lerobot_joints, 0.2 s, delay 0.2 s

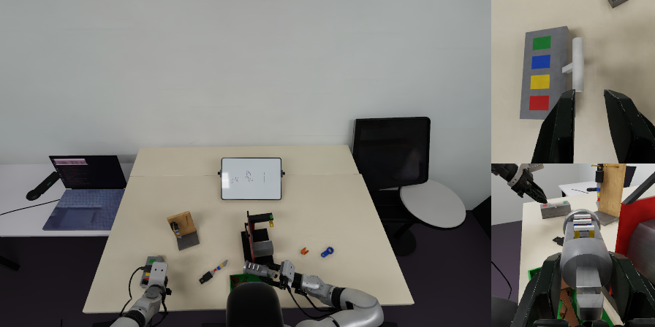R joints -48 -82 89 -19 63 -40 19, 229 -46 118, 33 94 -7, 94 -33 -3, 36. L joints -48 115 -78 -27 -94 8 15, 243 320 79, 66 13 -74, -9 -97 -25, 22. Camera -55 12 1009, 67 -2 -75, -5 -100 -2
{"right_j1.pos": -47.8, "right_j2.pos": -82.1, "right_j3.pos": 89.0, "right_j4.pos": -18.9, "right_j5.pos": 62.7, "right_j6.pos": -40.3, "right_j7.pos": 18.8, "right_grip.pos": 44, "left_j1.pos": -47.7, "left_j2.pos": 114.9, "left_j3.pos": -78.4, "left_j4.pos": -26.9, "left_j5.pos": -93.9, "left_j6.pos": 8.0, "left_j7.pos": 14.9, "left_grip.pos": 27}

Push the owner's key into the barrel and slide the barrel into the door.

{"right_j1.pos": -47.8, "right_j2.pos": -82.1, "right_j3.pos": 89.0, "right_j4.pos": -18.9, "right_j5.pos": 62.7, "right_j6.pos": -40.3, "right_j7.pos": 18.8, "right_grip.pos": 0, "left_j1.pos": -45.1, "left_j2.pos": 118.2, "left_j3.pos": -83.4, "left_j4.pos": -31.8, "left_j5.pos": -86.8, "left_j6.pos": -3.6, "left_j7.pos": 8.7, "left_grip.pos": 36}
